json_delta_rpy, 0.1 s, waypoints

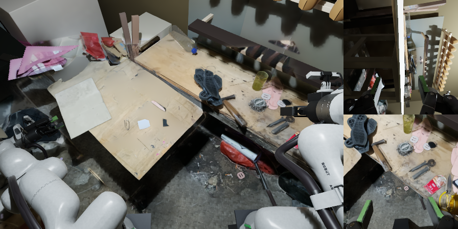R 349 -367 398, 48 2 -88, -3 -100 -4, 85. L 558 686 1, 57 -82 -5, 4 -3 100, 62. Camera -1 52 1046, 48 1 -88, -3 -100 -2

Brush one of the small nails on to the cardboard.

{"left": {"position": {"x": 2.3, "y": -17.6, "z": 4.4}, "rotation": {"roll": -0.7, "pitch": -1.4, "yaw": 0.4}, "grip": 0.72}}
